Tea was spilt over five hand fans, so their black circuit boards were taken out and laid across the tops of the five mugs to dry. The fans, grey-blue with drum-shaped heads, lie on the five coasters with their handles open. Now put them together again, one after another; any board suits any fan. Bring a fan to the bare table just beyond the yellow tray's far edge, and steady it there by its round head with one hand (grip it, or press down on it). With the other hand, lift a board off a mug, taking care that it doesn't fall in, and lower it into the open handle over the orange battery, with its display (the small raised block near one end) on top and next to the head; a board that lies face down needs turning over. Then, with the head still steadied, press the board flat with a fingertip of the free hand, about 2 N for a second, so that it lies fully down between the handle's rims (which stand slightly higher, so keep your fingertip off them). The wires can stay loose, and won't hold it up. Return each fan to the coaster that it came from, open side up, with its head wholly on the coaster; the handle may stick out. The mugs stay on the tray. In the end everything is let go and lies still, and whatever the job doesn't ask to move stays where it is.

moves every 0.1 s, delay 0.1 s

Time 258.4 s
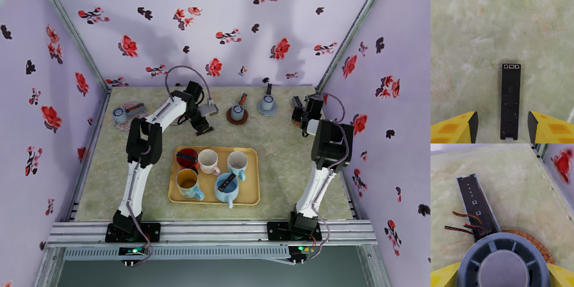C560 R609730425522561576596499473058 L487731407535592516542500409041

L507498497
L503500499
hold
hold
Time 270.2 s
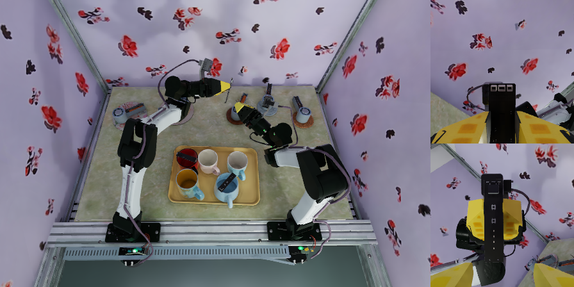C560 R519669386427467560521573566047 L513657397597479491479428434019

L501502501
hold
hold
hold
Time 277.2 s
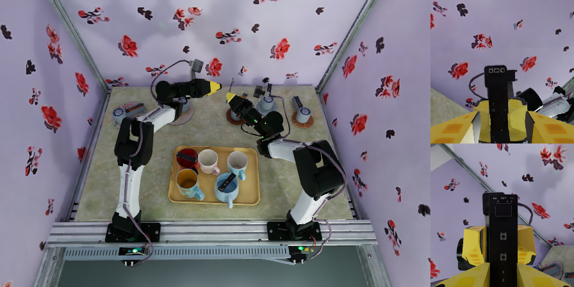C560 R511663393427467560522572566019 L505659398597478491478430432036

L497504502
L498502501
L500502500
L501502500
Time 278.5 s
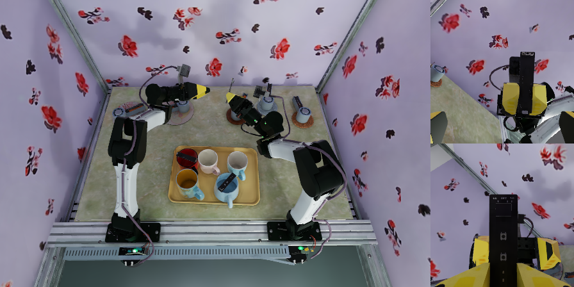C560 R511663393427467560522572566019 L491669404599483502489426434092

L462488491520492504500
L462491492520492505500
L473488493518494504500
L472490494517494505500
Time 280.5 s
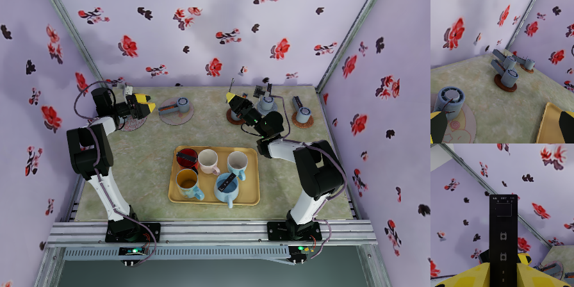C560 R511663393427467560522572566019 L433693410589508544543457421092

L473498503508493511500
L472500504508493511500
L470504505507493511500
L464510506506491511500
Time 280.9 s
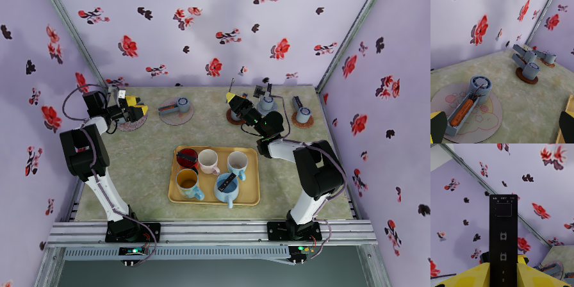C560 R511663393427467560522572566019 L423697411583514553555465424092

L470508506504493509500
L469510507503492509500
L467508508503492511500
L461508509503490512500
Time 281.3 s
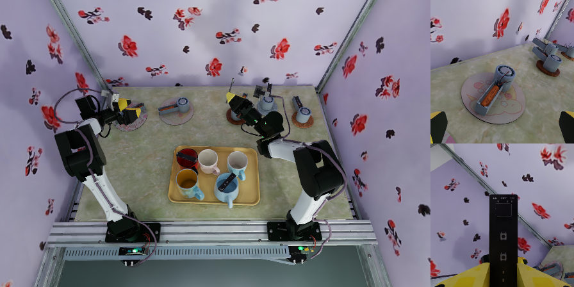C560 R511663393427467560522572566019 L413703413576520562565472429092

L456509509503489513500
L455511508502488512500
L456512509501489512500
L458511509500488513500
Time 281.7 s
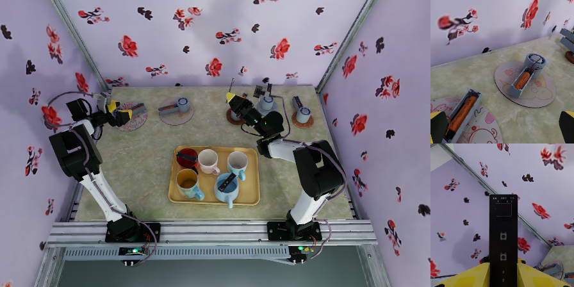C560 R511663393427467560522572566019 L399708415565527571576480438092

L461508509500488513500
L466506508500489512500
L475501508501492510500
L482503507501494509500
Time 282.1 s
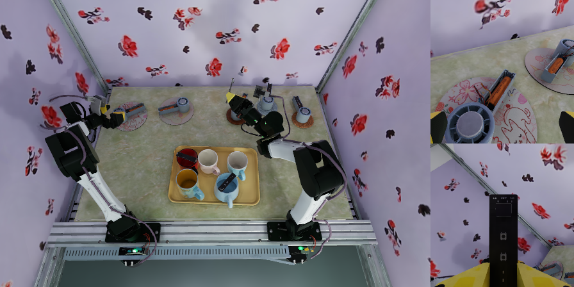C560 R511663393427467560522572566019 L388714416552535578585487449092

L488503507502494509500
L490503507502495508500
L493505506503495508500
L496506504502496506500
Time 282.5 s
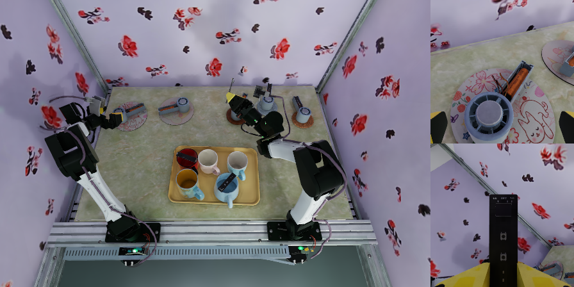C560 R511663393427467560522572566019 L384717417544540581589492456092

L498507503502497505500
L498504504502498505500
L499504505502498505500
L500503505502498504500
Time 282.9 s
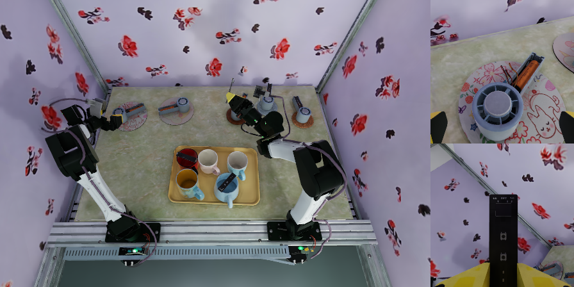C560 R511663393427467560522572566019 L382720417538543582592495460092

L501501504502499503500
L502498504503500502500
L504496505503501502500
L504496504503502501500
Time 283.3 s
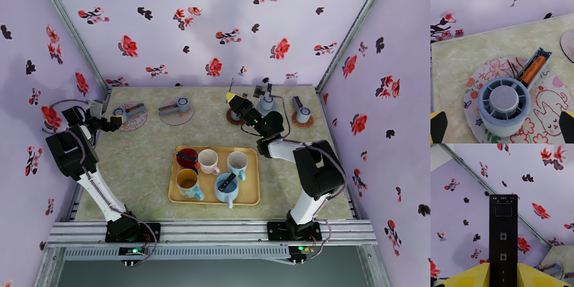C560 R511663393427467560522572566019 L381722417535544583593497462092

L505496504502502501500
L505496504
L505497503
L504497503
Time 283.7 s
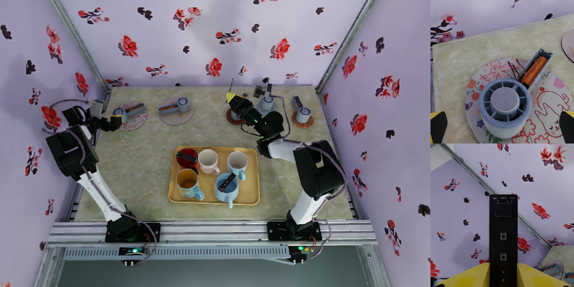C560 R511663393427467560522572566019 L381722417535543583593498462092

L502497502
L501497501
L500497501
L500497501
L500497501
L500497501
L500497501
L500497501
L500497501
L500498501
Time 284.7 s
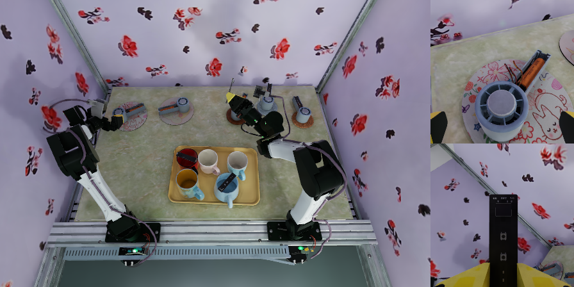C560 R511663393427467560522572566019 L382722417535543583592499461092

L500498501
hold
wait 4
L502506506
L504511512500501500500
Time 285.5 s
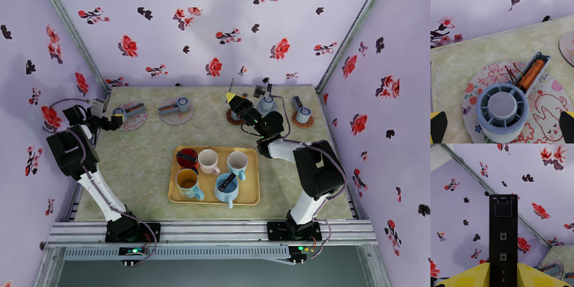C560 R511663393427467560522572566019 L382721418536542583592499461092

L504511511
L504514510
L501512508
L499511509
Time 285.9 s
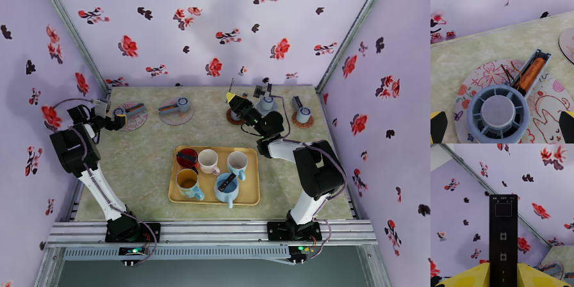C560 R511663393427467560522572566019 L384725420538543582591498459092

L499510509
L499509508
L498507508
L497507507
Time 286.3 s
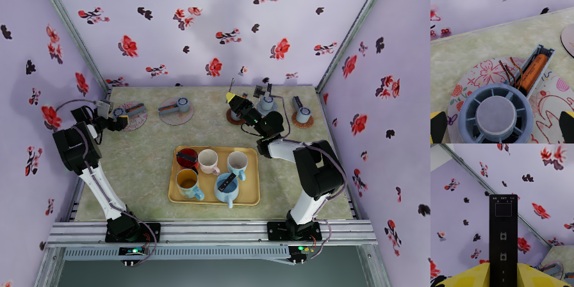C560 R511663393427467560522572566019 L385729422539543582591498458092

L497507507
L497507507
L496505506
L495503504500497500500
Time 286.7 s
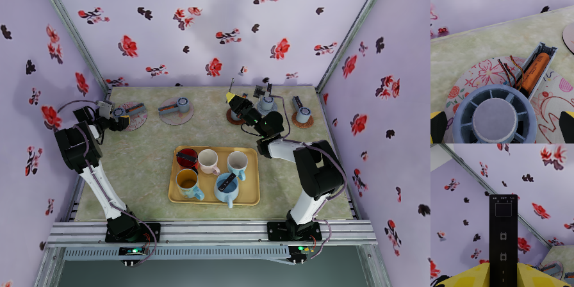C560 R511663393427467560522572566019 L386731424539542582590499457092

L495501503500497500500
L495501502500497500500
L495501502500497500500
L495502502500497500500
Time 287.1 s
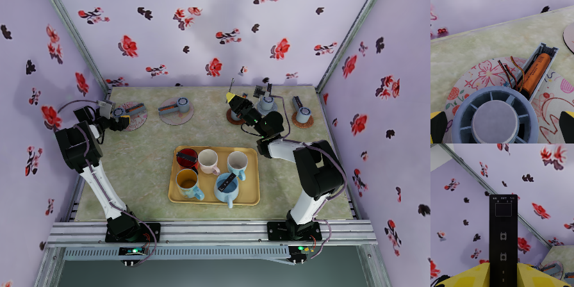C560 R511663393427467560522572566019 L386731424539542582590499457092

L495502501499497500500
L496502501
L497501500
L498500500
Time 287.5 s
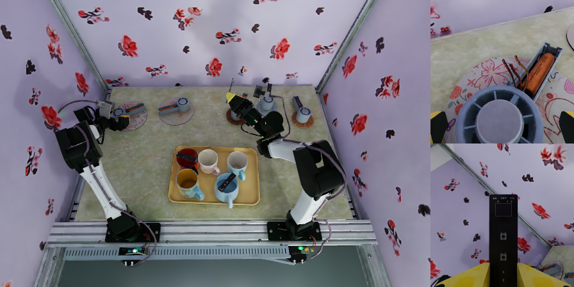C560 R511663393427467560522572566019 L385731424538542582591499459092

hold
hold
hold
L499499500501500500460
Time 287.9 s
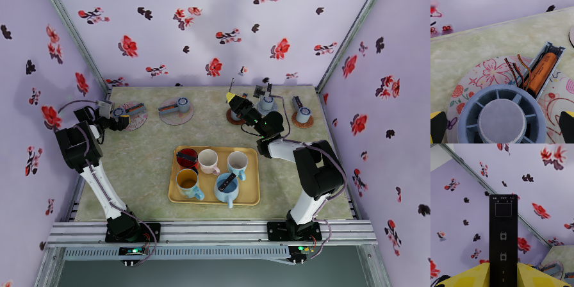C560 R511663393427467560522572566019 L385732425537542583591499460092

L500499500501500500460
L500500500500500500460
L500500500500500500460
L500500500500500500460
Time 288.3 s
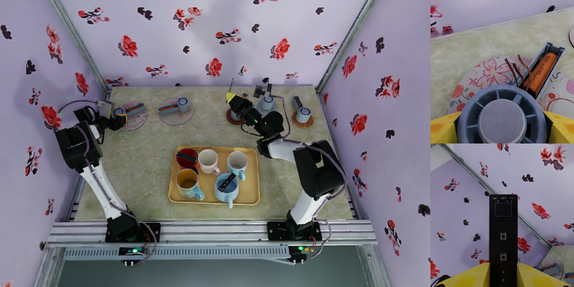C560 R511663393427467560522572566019 L385732425537542583591499460059

L500500500500500500460
R499506500501497497490 L500485500
R499511500502494494490 L500470500
R498517501502492491490 L500455500501501501490
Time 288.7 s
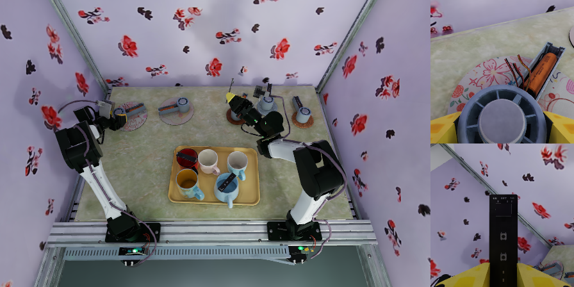C560 R511663393426468559521572566019 L385732425537543583591498460059

R498517502502493491490 L500453499
R495521503502492489490 L501439499504503502490
R494526504502491488490 L501430500506505504490
R494531506501490486490 L503424500508506505490
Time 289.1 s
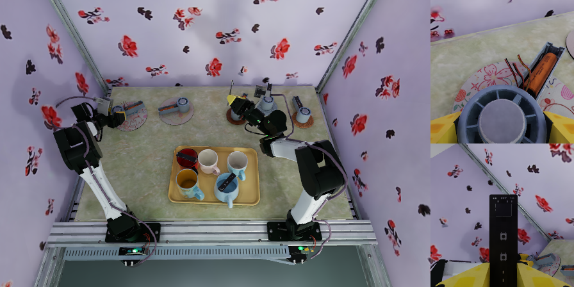C560 R511664391420470553522567571019 L384726425537544582592497460059

R494528508500492488490 L505434498507507504490
R493529508500491487490 L512436494507509504490
R493530507501491486490 L517437491507511503490
R494533508501490484490 L521435489507513503490
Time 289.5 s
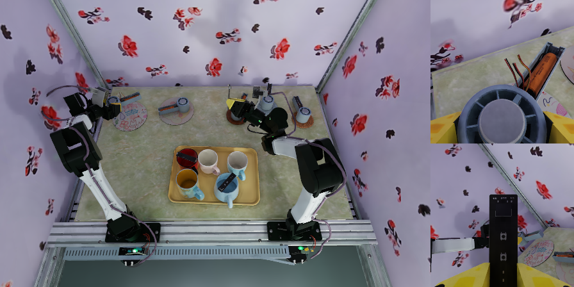C560 R511669391413478545523562575019 L384713427538542582590502457059

R495536508500490483490 L533438488508515503490
R494537507500490482490 L543443486509517503490
R494537507500490483490 L550451484508518503490
R495539506499490483490 L559464483506518502490
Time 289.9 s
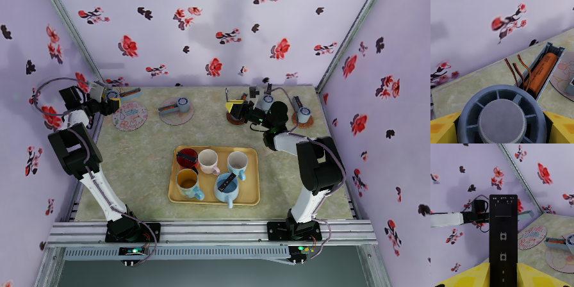C560 R510675391408489537525555580019 L389702425544540580586506450059

R496541507499491482490 L561475481505517501490
R497542506499491482490 L560484478503516500490
R497542506499491482490 L558490478503515499490
R497543505498491482490 L555490480504515500490
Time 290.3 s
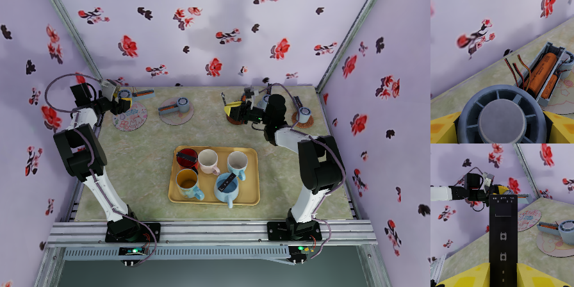C560 R509681392404502529527547584019 L405700423554539574579507439059

R498543504497491481490 L554489480505515500490
R498544503497492481490 L553485482508515501490
R499544501497492481490 L553483482509515500490
R500545500496492481490 L553483483509514500490
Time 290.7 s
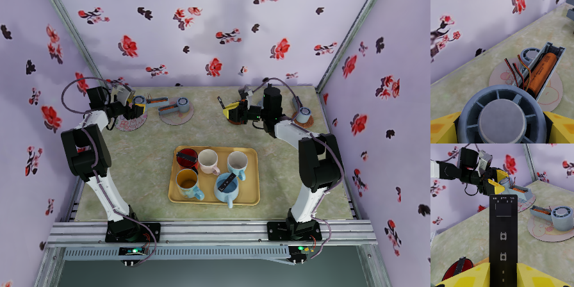C560 R508687393404517524529538588019 L419705419562541567572504431059

R499546499496493481490 L553483483509514500490
R499545499496494480490 L552484483509514500490
R499546499496494480490 L551484483509514500490
R499545499496494480490 L550486483508514500490
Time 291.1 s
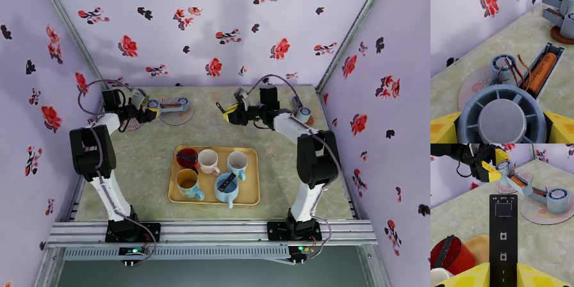C560 R509694394407532519530531590019 L435708416569541560563505423059

R497544497496494480490 L549488483508513499490
R496544495496494480490 L549490483508513499490
R495536494495495484490 L535488485507510499490
R496535495496496484490 L533491486507509499490
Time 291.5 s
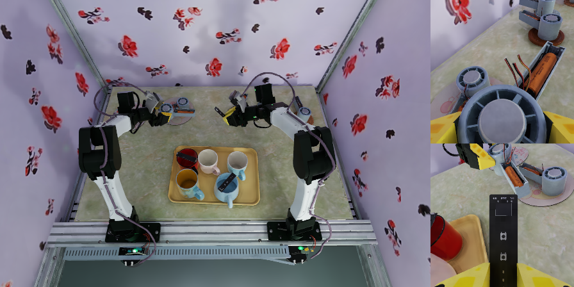C560 R509701395413547517531524592019 L449710413576540552554506416059

R497535495496496484490 L534496487506509499490
R497537496496496482490 L541503485505511499490
R497534496495496485490 L536503486504510498490
R497535496495497484490 L537506486503509498490
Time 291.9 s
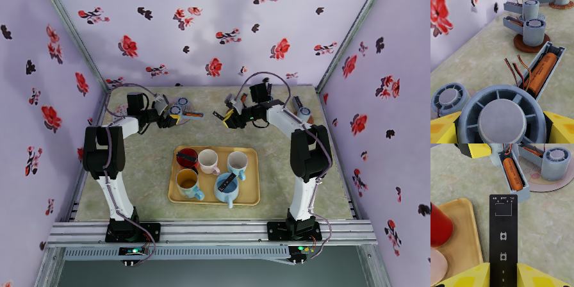C560 R509706395420558516531517593019 L459710411580538547547510412059

R498536496496497483490 L537511486501509498490
R497538496496497481490 L542513485500510499490
R496540496496497480490 L545519484498511499490
R496542496496497479490 L542523485497510500490
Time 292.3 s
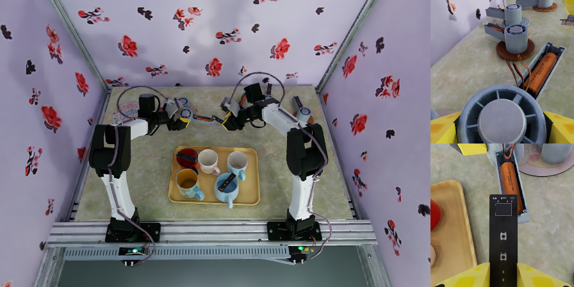C560 R509712395429569516532511594019 L471714408584537540539511409059

R497541496496498479490 L535524489496509500490
R498534496495499484490 L522514494498506499490
R497530497495499486490 L512510499499504499490
R496527498495499487490 L505507501499503499490
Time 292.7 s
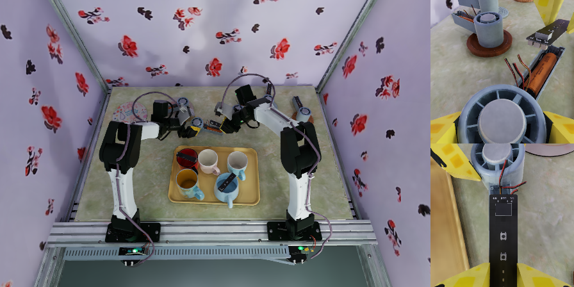C560 R508718395440579516532505595019 L481724403586540530531505405059

R494527498496499488490 L504508502499503499490
R493527495495499489490 L504510500498503499490
R494527494494499490490 L504509498498503499490
R495525495494500491490 L504505498499503499490
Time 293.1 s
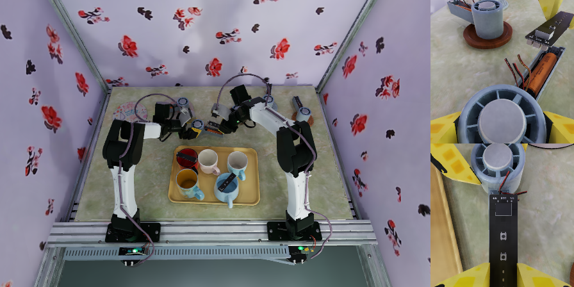C560 R506721396447583517532500595019 L481729404586542529531502405059

R496523496494500492490 L504502498499503499490
R497523494494500492490 L504501499500503499490
R496522495494500493490 L504502498499504499490
R496523494494500493490 L504504497499504499490
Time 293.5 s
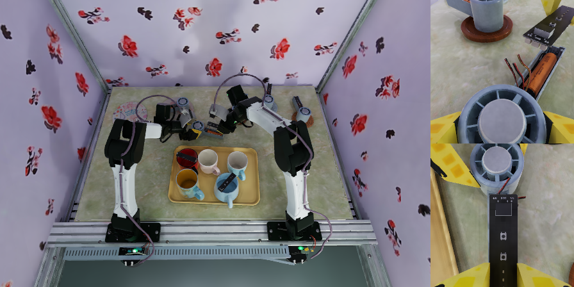C560 R505722397451585518532498595019 L481732404586543528531500405059

R496522494494500494490 L504503496499504499490
R497521493493500494490 L503502494498503499490
R497520493493500495490 L503502494498503499490
R498519493493500496490 L503502493498503500490
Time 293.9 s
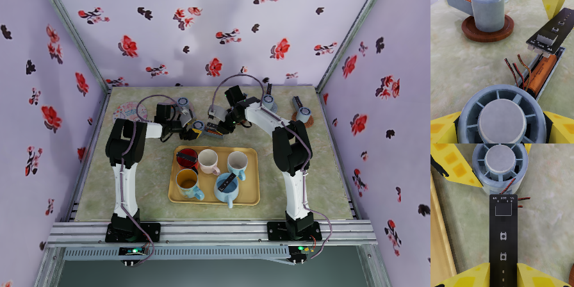C560 R505723397453586519532497595019 L482732405586542528531500405059

R498519493493500496490 L503502493499503500490
R497519493493500496490 L503502493498503500490
R498517493494500497490 L503502494498503500490
R499511494496500498490 L503502494498503499490
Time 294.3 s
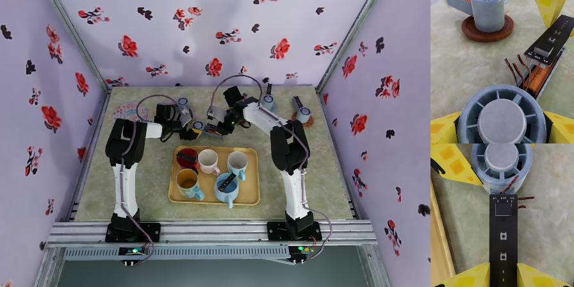C560 R504726396455588516531499595019 L482732405586542528531500405059

R501504497 L503502494498503499490
L502502495
L502502496
L501502497
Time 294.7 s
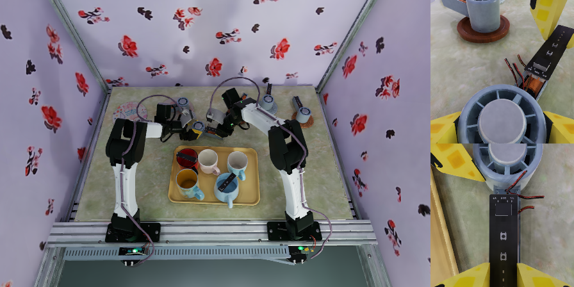C560 R504728395456589513531501595019 L482732404587542526528499404059

L501502498
L500502499
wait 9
R497501501500500498490
R495503502500501495490
R494504503501501494490
R493505502500501495490
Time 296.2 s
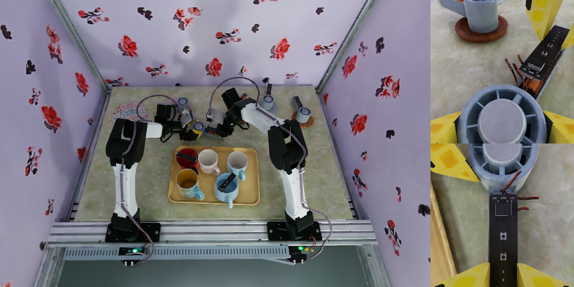C560 R504728396457589514532500595019 L482732404587542525528499404059

R494506500500500497490
R497504501
R498501501
R497500501
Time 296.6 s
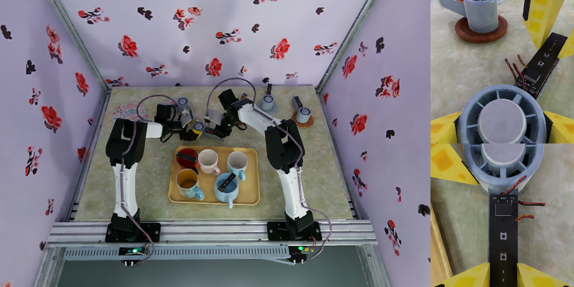C560 R503730396460591514532499595019 L482732404587542525528499404059

R497500501
R497500501
R497500501
R497499501
R497499501
R498498500
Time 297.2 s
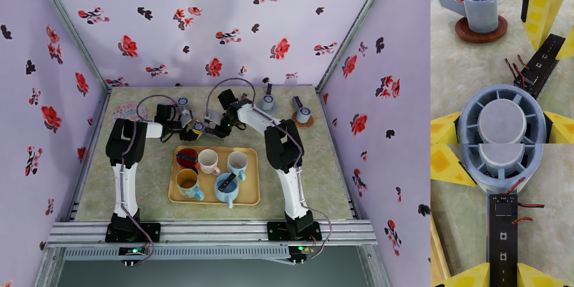C560 R503730396460591515532499595019 L482732404587542525528499404059

hold
hold
hold
hold
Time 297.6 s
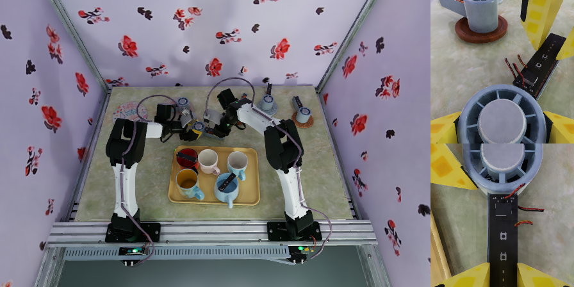C560 R502730396460591515532499595019 L482732404587542525528499404059

hold
hold
R500502500499500499490
R501505500
R501505499
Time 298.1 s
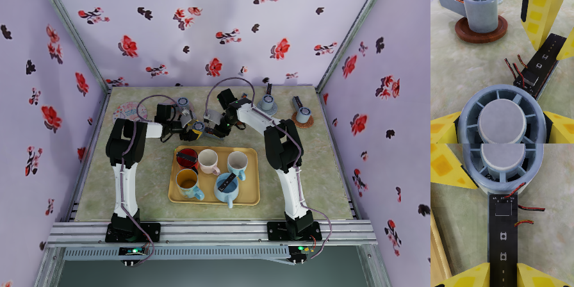C560 R502730396461591514532499595019 L482732404587542525528499404059

R501504499
R501502499500500500514
R501502499499500500512
R501502499500500500511
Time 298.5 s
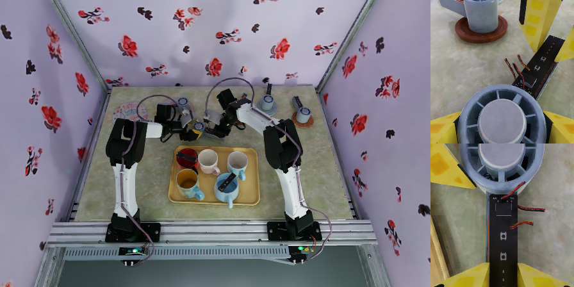C560 R502731396461591514532499595025 L482732404587542525528499404059

R501502499
R501502499
R501502499
R501502499500500500470
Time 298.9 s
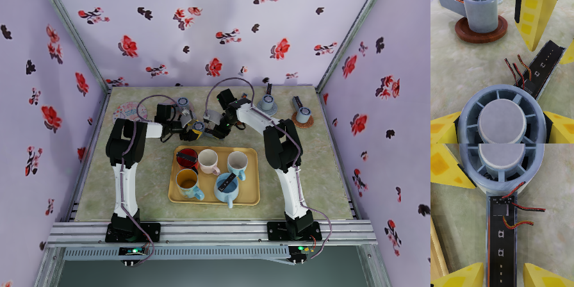C560 R502731396461591514532499595031 L482732404587542525528499404059

R501502499500500500470
R501502498499500500488
R500502495
R499502496
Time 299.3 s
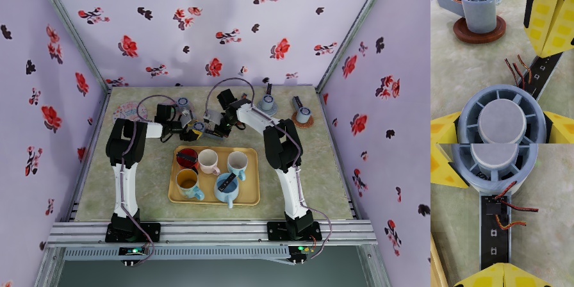C560 R503731397462591515532498595000 L483732403588541524527499404059

R499505496
R499506496497500500500
R499505496
R498505497
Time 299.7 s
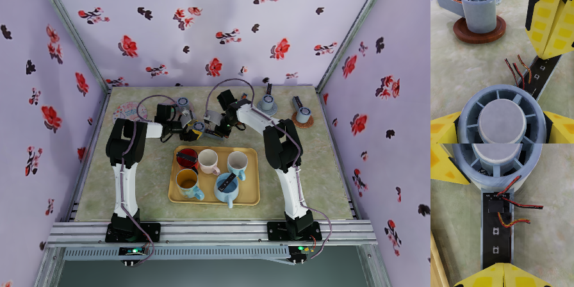C560 R503732396462591514533499595000 L483732403588541524527499404059

R498505497
R499506497
R499507497
R499508497497499500500
R499509497497499500500
R499510497497499500500
R499511496497499499500
R499512496497499499500
R499513496496499499500
R500500500500500500500
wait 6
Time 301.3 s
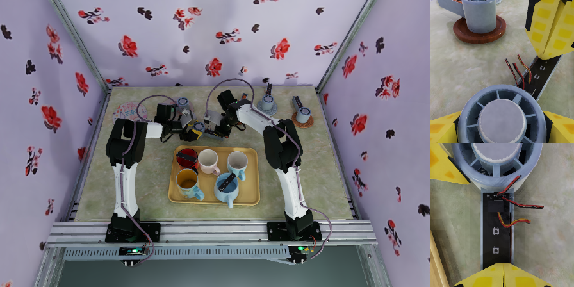C560 R503732396462592514533499594000 L483732403588541524527499404059

hold
hold
hold
hold
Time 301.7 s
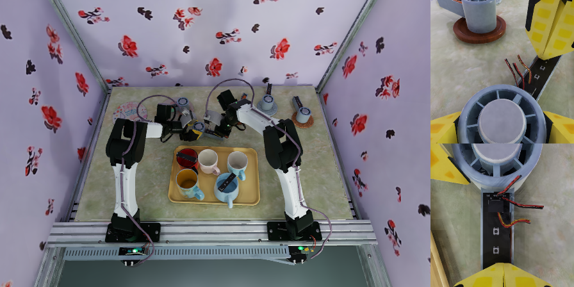C560 R503732396462592514533499594000 L483732403588541524527499404059

hold
R500491500
R500481500
R500481500
R499481501
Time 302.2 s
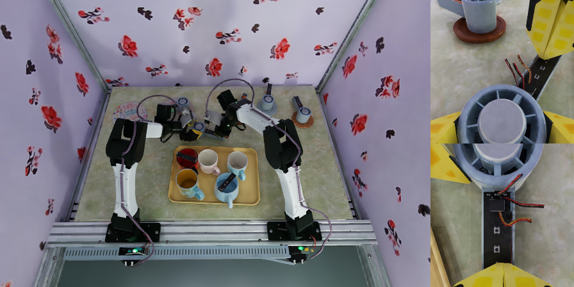C560 R503732396463592513533500594000 L483732403588541524527499404059

R498483503
R497484504
R496487504503500502500
R495489504503500502500
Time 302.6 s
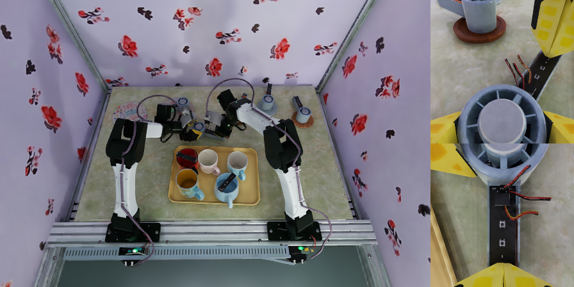C560 R504731395464593512533501594000 L483732403588541524527499404059

R495492503503500502500
R495495502503500502500
R495498502503500502500
R496498502503500502500
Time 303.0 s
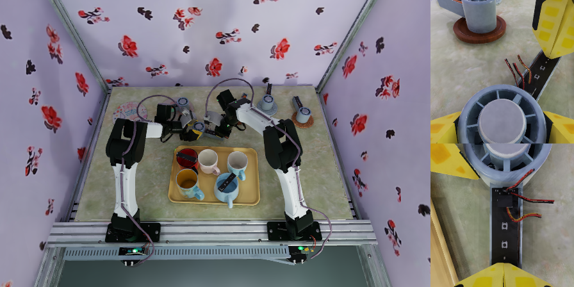C560 R503731394464593511533501595000 L483732403588541524527499404059

R496498503503500502500
R497496504503500502500
R497496503503500502500
R497496503503500502500
